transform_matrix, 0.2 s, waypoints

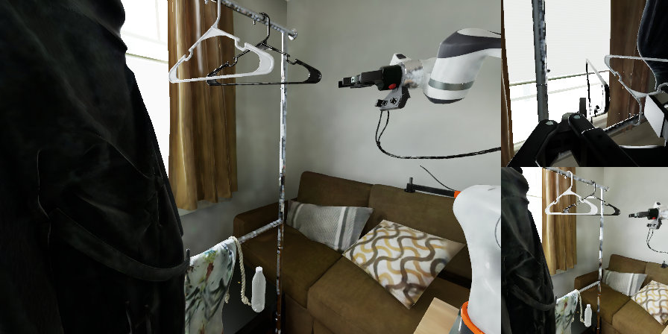R 436 -139 966, 72 69 -7, -69 72 0, 60. Camera 12 559 819, 79 -58 -18, -59 -81 -1
matrix: -0.049 -0.692 0.721 0.436 -0.046 0.722 0.690 -0.139 -0.998 0.000 -0.067 0.966; gripper: 0.060

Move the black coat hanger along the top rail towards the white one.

matrix: -0.050 -0.674 0.737 0.453 -0.044 0.739 0.672 -0.120 -0.998 0.001 -0.066 0.971; gripper: 0.061
